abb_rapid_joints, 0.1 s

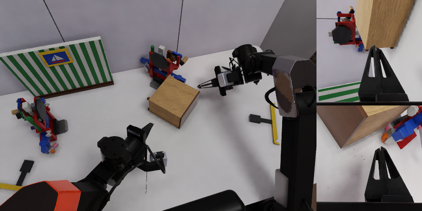R joints -8 135 -97 37 64 -109, 458 -242 57, 23 88 -42, 86 2 51, 0. L joints -50 112 -38 -60 3 83, 329 -21 101, 68 -67 -29, -30 11 -95, 0. Camera 58 25 663, 51 -13 -85, -26 -97 0
T_ROB_R: MoveAbsJ [-8.3,134.5,-97.4,36.6,64.3,-109.3], vmax, fine, tool0;
T_ROB_R: g_MoveTo 0.0;
T_ROB_L: MoveAbsJ [-49.6,111.5,-37.9,-59.8,3.3,83.5], vmax, fine, tool0;
T_ROB_L: g_MoveTo 0.0;

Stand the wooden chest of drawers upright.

T_ROB_L: MoveAbsJ [-51.7,116.0,-41.2,-59.0,2.7,87.5], vmax, fine, tool0;
